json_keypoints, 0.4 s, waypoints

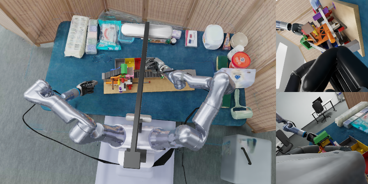R 418 1 224, 0 98 -17, 83 -9 -55, 12, tips -10 102 112, -23 122 132, -28 81 85, -45 82 78, -63 85 73. L 332 292 100, 51 -86 7, 47 22 -85, 13, tips -6 94 115, 14 113 144, 16 84 79, 34 89 74, 51 87 66. Camera -70 -10 1304, 29 3 -96, 9 -100 0
{"right": {"points": [418.5, -117.4, 244.8, 404.7, 2.3, 232.6, 431.5, -0.7, 215.1], "thumb": [-9.6, 102.3, 111.9], "index": [-23.2, 122.2, 132.4], "middle": [-28.1, 81.4, 85.1], "ring": [-45.1, 82.5, 77.7], "little": [-63.1, 85.3, 72.6]}, "left": {"points": [271.1, 394.5, 92.1, 340.3, 295.3, 85.9, 324.6, 288.1, 114.0], "thumb": [-5.8, 94.5, 114.7], "index": [14.4, 113.0, 143.6], "middle": [16.3, 83.9, 79.2], "ring": [34.1, 89.5, 73.7], "little": [51.4, 87.5, 66.3]}}

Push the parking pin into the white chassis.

{"right": {"points": [383.7, -114.0, 235.1, 386.7, 6.9, 236.9, 406.9, 2.8, 213.7]}, "left": {"points": [263.7, 374.3, 73.3, 341.0, 281.3, 69.2, 332.8, 278.4, 99.1], "thumb": [-5.7, 94.4, 114.7], "index": [14.4, 113.1, 143.6], "middle": [16.2, 84.0, 79.2]}}
